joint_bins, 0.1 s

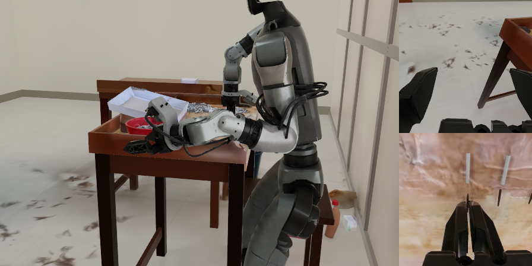R joints -40 -93 56 -10 -69 -52 18, 157 -284 22, -1 0 -100, -4 100 0, 2. L joints -3 7 31 -31 -1 37 -44, 287 214 84, 92 -24 -30, -24 -97 4, 82. Camera -68 1071 367, 23 -93 -27, -97 -24 1

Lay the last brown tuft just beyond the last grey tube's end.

128 128 128 127 129 128 129 0 128 128 128 128 128 128 128 255
